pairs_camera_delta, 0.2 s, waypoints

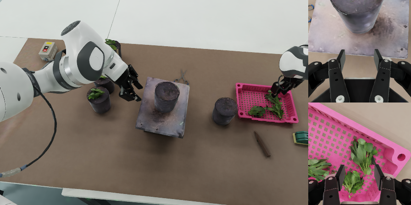R 555 -39 980, -3 55 83, 94 -26 20, 52. L -59 -36 851, 50 51 70, -8 83 -55, 55. Camera 864, -1 -55 -84

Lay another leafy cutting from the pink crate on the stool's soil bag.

R: position x=+3 y=+4 z=+21 rotation rx=+0.1 ry=+2.2 rz=-0.3 | L: position x=+0 y=+0 z=+0 rotation rx=+0.0 ry=-0.1 rz=-0.1 grip=+1
